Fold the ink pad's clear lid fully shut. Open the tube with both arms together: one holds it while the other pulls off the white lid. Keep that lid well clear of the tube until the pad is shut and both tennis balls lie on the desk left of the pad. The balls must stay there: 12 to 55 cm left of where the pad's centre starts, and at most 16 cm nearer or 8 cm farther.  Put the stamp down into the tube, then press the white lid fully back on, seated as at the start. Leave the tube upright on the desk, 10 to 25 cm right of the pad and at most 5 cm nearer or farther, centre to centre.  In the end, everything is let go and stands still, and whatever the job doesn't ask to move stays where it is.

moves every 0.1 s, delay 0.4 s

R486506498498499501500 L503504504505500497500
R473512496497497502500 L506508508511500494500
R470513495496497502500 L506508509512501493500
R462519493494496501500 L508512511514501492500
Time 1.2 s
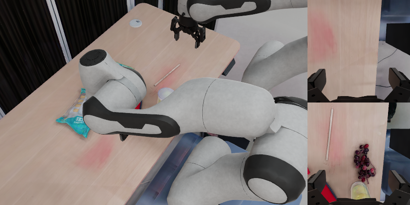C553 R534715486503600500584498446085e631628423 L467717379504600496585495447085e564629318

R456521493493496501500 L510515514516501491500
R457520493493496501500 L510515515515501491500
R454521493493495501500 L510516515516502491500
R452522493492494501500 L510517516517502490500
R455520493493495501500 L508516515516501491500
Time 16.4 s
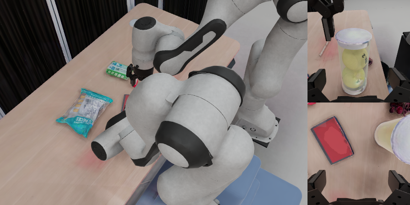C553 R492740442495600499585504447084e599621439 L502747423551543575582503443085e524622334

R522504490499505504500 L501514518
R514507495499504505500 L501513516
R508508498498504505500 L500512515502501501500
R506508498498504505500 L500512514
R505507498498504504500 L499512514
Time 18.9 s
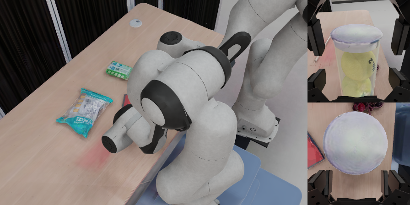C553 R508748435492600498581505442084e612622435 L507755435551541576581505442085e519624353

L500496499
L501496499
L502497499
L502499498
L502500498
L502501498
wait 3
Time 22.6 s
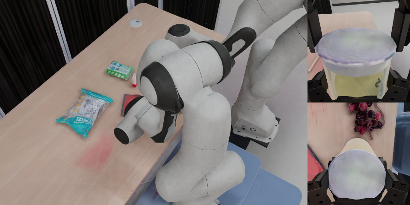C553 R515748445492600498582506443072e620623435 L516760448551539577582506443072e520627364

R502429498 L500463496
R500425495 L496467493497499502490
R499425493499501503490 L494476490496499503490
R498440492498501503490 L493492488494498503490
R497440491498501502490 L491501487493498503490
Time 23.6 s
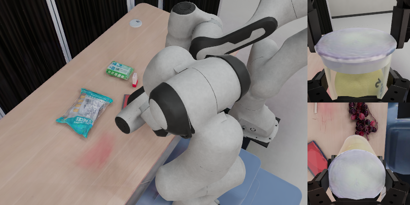C553 R519725448494600500582504444072e638630432 L521737451554531578581508441072e525622346

R499465496498502501490 L501492493
R498479498497503499490 L502488494
R496485499497503499490 L502486495
R495487499497503499490 L501485495
R495487499498503499490 L501484495
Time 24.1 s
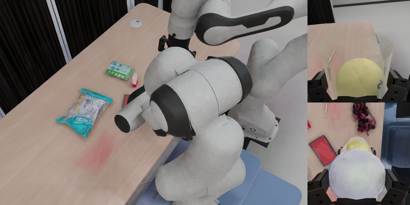C553 R520703446490600500583508445072e644633431 L517743449550540577582507443072e526622345

R495487499498503499490 L501483495
R495486499498502499490 L502482495
R495486499498503499490 L502481495
R495488499498503499490 L502481495
R495491500498503499490 L502482495
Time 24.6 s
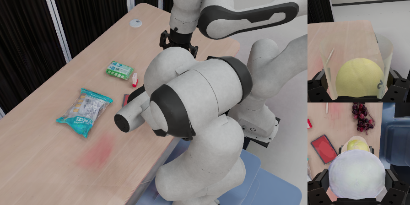C553 R520699446491600499583507444072e645634431 L517743449550541576582506443072e526622345

R495494500498503499490 L502483495
R495496500498503499490 L502484494
R495496500498503499490 L501484495
R494496500498503499490 L501486495
R494497500 L500490496
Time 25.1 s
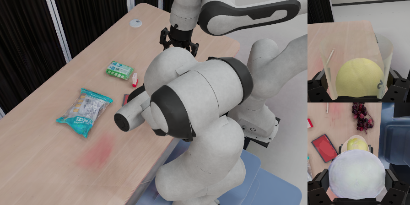C553 R520697446491600499583507444071e645634431 L517742449551541576582505443072e526622343

R495498500 L501494496
R495500499 L500498498
R495502498
R496502497 L500502501
R497502497 L500503502
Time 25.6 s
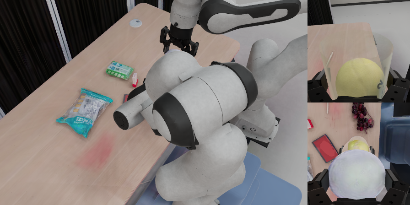C553 R520695446491600499582507443071e645634431 L518738448551540576582505443072e527621339

R498501497 L499503502
R500500497 L499503502
R501499498 L499503502
L499503502
L499503502
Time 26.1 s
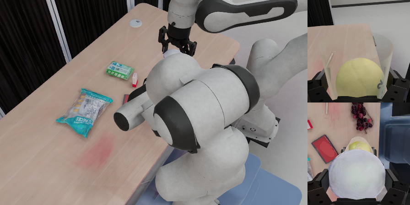C553 R519696446493600498581505442071e643633431 L518738447551540576582506443072e528621337

L499503502
L499502502
L499501502
L499500503
L499500503
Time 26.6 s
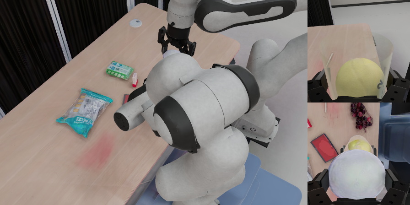C553 R518696446493600497581505442071e642632431 L518738447551540576582505443072e527621338

L499500502
hold
hold
hold
hold
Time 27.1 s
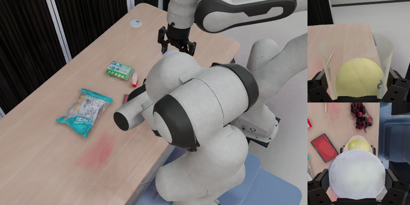C553 R518696446492600498581505442071e642632431 L517738447551541576582505443072e527621339

R501502500
R501503500
R501503500
R501502500
hold
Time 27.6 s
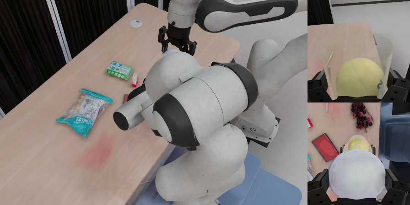C553 R519695446492600498581505442071e643633430 L517739448551541576582505443072e527621339

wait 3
R498508512 L490497489498499502490
R496516523 L480495478495499503490
R494521532501499500490 L472493470492499504490
R492525539 L465487464491497505490
R490527543501499499490 L464483462491496505490
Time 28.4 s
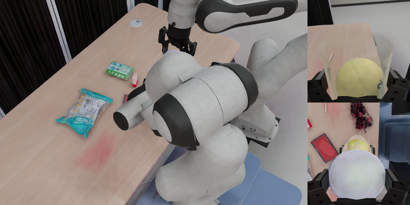C553 R519696446492600498581505442071e643633430 L517738447551540576581505442072e527621338

R488529545502498498490 L465482460491496506490
R488525538503498497490 L475484467493496504490
R487526538503498496490 L476486467493496504490
R487526540503498496490 L475488465492496505490
R487528545503498496490 L471489462491496506490
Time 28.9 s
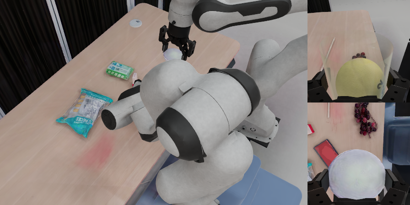C553 R519703456491599496581505441071e641632429 L505738437549552570580504440072e529621331

R488525539503498497490 L475489469493496505490
R489526541503498497490 L474488468493496505490
R488527542504498496490 L475488466493496505490
R488530545504498496490 L472487463492497505490
R489526539504498496490 L477487470494497504490
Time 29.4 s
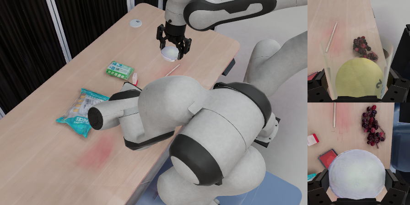C553 R517712469492600496580504441071e633628431 L494734425545562564581503441072e534622321

R489527540503498496490 L475485471494497504490
R488527543503497496490 L473485470493497504490
R487528547503497496490 L469484467491497505490
R488523542503497496490 L474485473493497504490e517503496
R487525543504498495490 L472486472493496504490
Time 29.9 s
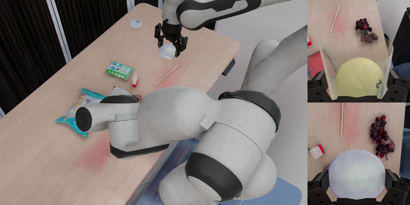C553 R515719479493600496580503440071e625625434 L485733414540570559581502442072e539623317

R486527545504498495490 L471488470492497505490
R486529549504497495490 L468489466490497506490
R487526543503497496490 L474489473492497505490
R488527545503497495490 L472492473491497505490
R487529546504497495490 L470496471490497506490
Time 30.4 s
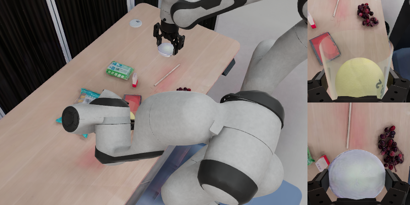C553 R514727491494600497580503440071e615622439 L474730402535578552582501443072e543624317

R487531549504498495490 L466498468489497506490
R488527542504498495490 L471499474491497505490
R488530543503497495490 L469503473490497505490
R488533543503497495490 L467508471488498505490
R487536546503497496490 L462511468487498506490
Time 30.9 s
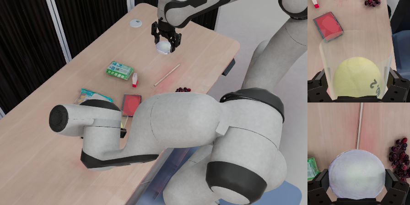C553 R512734502495600497580502441071e605621444 L465729393529584545583501444072e544623318

R488532539502498496490 L467509475489497505490
R488536537502498496490 L464511474490497506490
R487540534501498497490 L462513473489497508490
R487545535501498498490 L458515469488497509490
R488539530501498498490 L465512475490497508490
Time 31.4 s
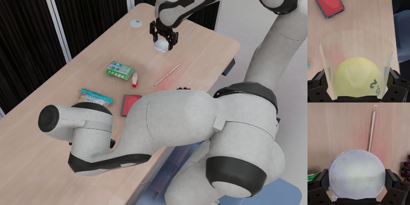C553 R511743514497600499581502441071e594622451 L455731382524590535583499444072e542623321

R489543529501498497490 L464512474490497507490
R489546527501498497490 L462513472489497508490
R489550527501498498490 L458514469488497509490
R490543523501498498490 L464511475490497508490
R490545523501498498490 L463511474490497508490
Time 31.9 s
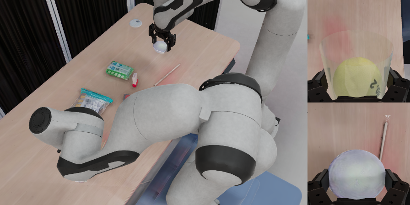C553 R509755523498600499581501441071e581625458 L444737372517596523583499445072e535621327

R489546522501498498490 L461512473489497508490
R488549522502498499490 L458513469488497509490
R489543519502497498490 L464510475491497508490
R490539515501497498490 L465515476490497509490
R490534512501497498490 L464520476488497510490
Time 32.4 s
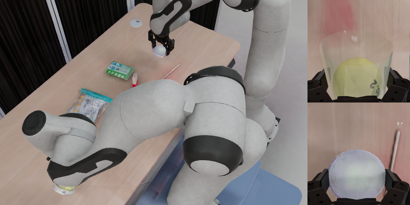C553 R508768528499600499580500441071e572630464 L434742361510599512584498445072e529621331

R490531510 L463524474487497511490
R491530509 L468532480486498511490
R492531508 L474539486486498511490
R492530508 L479539493488498510490
R492525507 L486543500489499510490
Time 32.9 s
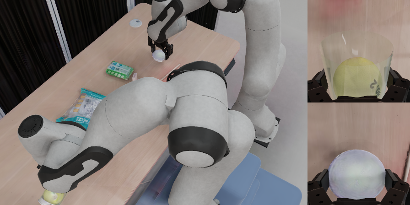C553 R508777531500600499581500441071e565635468 L425749352502600500585498447072e521622335

R492520507 L491544504490499510490
R492516507 L494539507492499510490
R492513507 L496533510491499510490
R493513507 L496528510490500511490
R494513506501498500514 L496521510490500512490
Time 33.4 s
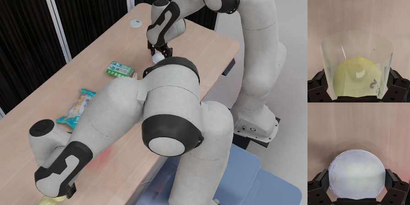C553 R508782531500600499581500441071e562637470 L419764347493598481585496448072e509625342

R496511504500499500513 L495517511490500512490
R498507502500500500513 L493510511494500509490
R499502501500500500507 L491504510497500507490
R493491490 L490500508499500505490
R486482479 L491497505499500505490
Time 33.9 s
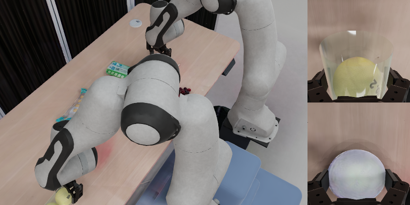C553 R506785532500600500582500442077e560639471 L421776347483592465585496448072e500629350

R484469474 L493496504499500505490
R485457471 L495497505499499504490
R489448471 L496497506499499503490
R496442474 L497498505
R502441478500502497500 L499499502
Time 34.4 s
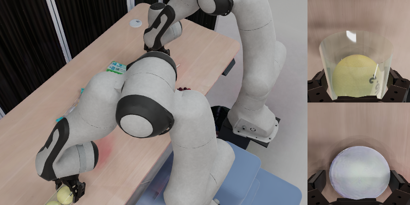C553 R502785531499600500583501444084e559640471 L420778349479590461585497448072e499631354

R506442479501502497500 L500499500498500501490
R510456483501502496500
R507461478501498496500
R504464473501494496500 L500500500499500501490
R500464470502492496500 L500499500
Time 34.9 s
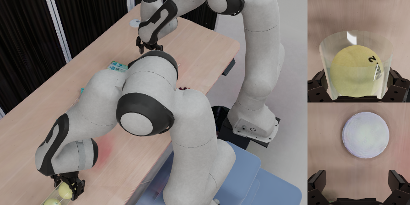C553 R494768523497600499583502444084e564634464 L419777350476589460586500448072e499631355

R495472465502486497466 L501499500499500501490
R491481461502481497466 L501499501498500501490
R489493459502479497468
R489502460502480496483 L501499502498500501490
R492505466502483496500
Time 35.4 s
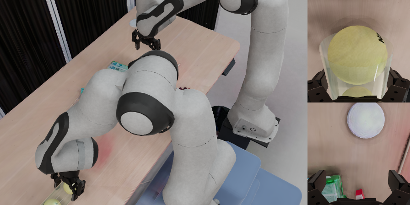C553 R489756516497600499587502451082e570629459 L419777350476588459586500448072e499631355

R495508473502488496500
R497510480503493497500
R498510486503496497500 L500500499499500501490
R498509489503498497500
R499507492503499497500
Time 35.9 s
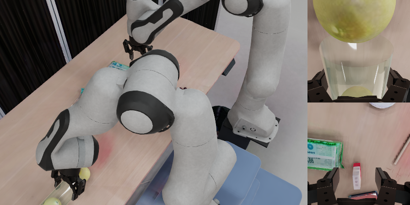C553 R481756501497600497596502472050e570629456 L419776351475587457586499448072e500631356

R498505493503499498500
R498504495504500498500
R498503495504501498500 L501500500
R499503496504501498500
R501501498503502498500 L501500500499500501490
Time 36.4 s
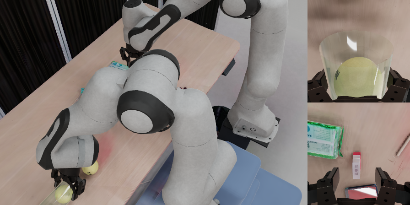C553 R478759495499600497597501477050e567630455 L419776350474586456586500448072e500631356

R502500500503502498500 L501499501
R503500502503502498500 L501499501498500501490
R504499502503502498500
R504500502503502498500 L501499501498500501490
R504500501503502498500
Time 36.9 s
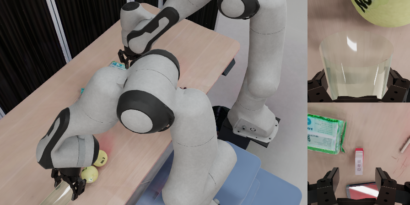C553 R477760493498600497597501478050e566630455 L419776350473586456586500448072e500631356

R503500500502502499500 L500499500498500501490
R503500500
R503500500 L500499501498500501490
R504500501 L500499501498500502490
R504500501 L500499501498500502490
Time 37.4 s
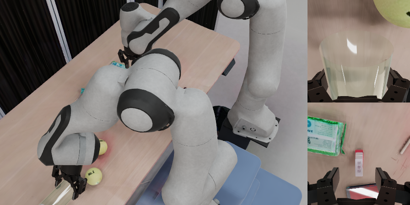C553 R477760494499600499597500476050e566630455 L419776351473584454586500448072e500631357

R503500500 L500499501498500501490
R503499499 L500499501498500501490
R502499498 L500499500498500501490
R501499499
R501498499
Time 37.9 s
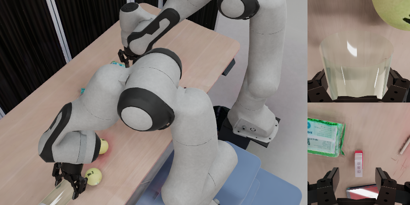C553 R477760494500600500597500475050e566630455 L419775351471583452586500448072e500631358

R500498500
R500498500
R500498500
R500498500
R501498500
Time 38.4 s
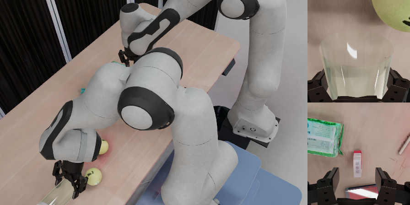C553 R478761494500600500597500476050e566630454 L419775351470582451586500448072e501631358

R501498500
R501498499
hold
hold
hold
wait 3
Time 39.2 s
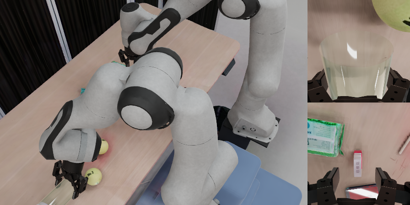C553 R478760494500600500597500476050e566630454 L419775351470582450586500448072e501631358

R499512499 L494492490499500501490
R499523499500499500500 L488484480498500501490
R499532498 L486472477501500499490
R497538499500498499500 L487461478505500497490
R495537499 L492459483507501496490
R493528500 L500452492512500493490
R493518501 L507449500515500491490
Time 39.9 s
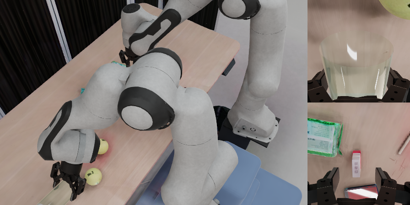C553 R479763493499600500597501476050e566631454 L416773347470580448586500449072e502630356

R492510501 L513447505517501490490
R492506502 L515459506514501492490
R492505502 L522469518513501493490
R492505502 L527479530512501493490
R492505502 L531483541512502492490
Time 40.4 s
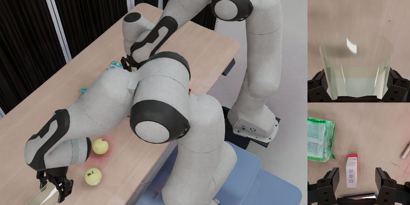C553 R480770492500600501597500476050e562633455 L411758343475586456586499449072e508626347

R494505502 L526488535510502494490
R496505502 L526491537508502495490
R498504502 L527493538508502495490
R500502501 L530495543508502495490
L526495536507502495490
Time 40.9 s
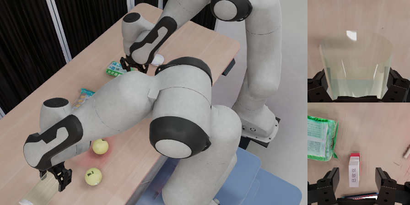C553 R478771492500600501597500477050e561634456 L415749352480592466586500449072e516623339

R501498499499500500460 L527495537507501496490
R501497499499500500460 L527495538507500496490
R501497498499500500460 L528494542508500496490
R501498498499501500467 L525494535507500496490
R501486498499501500482 L525493536507500496490
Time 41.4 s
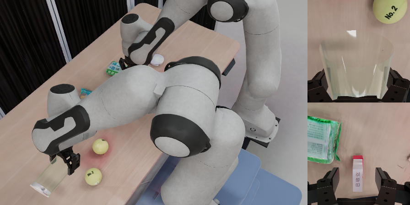C553 R477772493500600500598500478040e559635456 L422748367483594471585499447072e519622340

R502474498500501500486 L525492538507500496490
R502463498500500500486 L525491543507499496490
R503464498500500500486 L521491536506499497490
R504461497498500502490 L521491537506499497490
R505461496496501503490 L521492538506500496490
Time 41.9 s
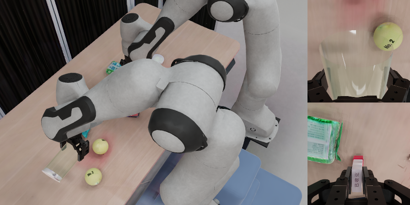C553 R477770493500600500597500478014e561634456 L429748381486596477584500446072e520622341

R506460495494501503490 L523493542506500496490
R507467495495501503490 L519494535505500496490
R507475494492501504490 L519495537505499496490
R506482491490501506490 L519496539505499496490
R507487490488501506490 L519497544506499495490
